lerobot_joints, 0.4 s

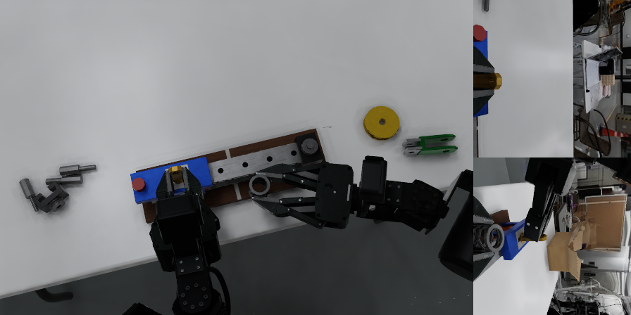R joints -29 -29 83 -55 -41 -43 22, 369 -2 85, 33 93 -18, 94 -34 1, 29. L joints 8 23 -38 -101 25 5 40, 395 118 105, 91 2 -42, 2 -100 0, 18. Camera 212 70 825, 27 -5 -96, -19 -98 0
{"right_j1.pos": -29.3, "right_j2.pos": -28.7, "right_j3.pos": 82.7, "right_j4.pos": -55.4, "right_j5.pos": -41.0, "right_j6.pos": -42.7, "right_j7.pos": 22.2, "right_grip.pos": 27, "left_j1.pos": 8.1, "left_j2.pos": 22.8, "left_j3.pos": -37.7, "left_j4.pos": -100.6, "left_j5.pos": 25.2, "left_j6.pos": 5.2, "left_j7.pos": 40.3, "left_grip.pos": 17}

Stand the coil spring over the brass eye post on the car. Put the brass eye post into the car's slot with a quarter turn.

{"right_j1.pos": -29.3, "right_j2.pos": -28.7, "right_j3.pos": 82.7, "right_j4.pos": -55.4, "right_j5.pos": -41.0, "right_j6.pos": -42.7, "right_j7.pos": 22.2, "right_grip.pos": 0, "left_j1.pos": 8.0, "left_j2.pos": 22.1, "left_j3.pos": -37.8, "left_j4.pos": -99.6, "left_j5.pos": 25.0, "left_j6.pos": 5.0, "left_j7.pos": 41.2, "left_grip.pos": 0}
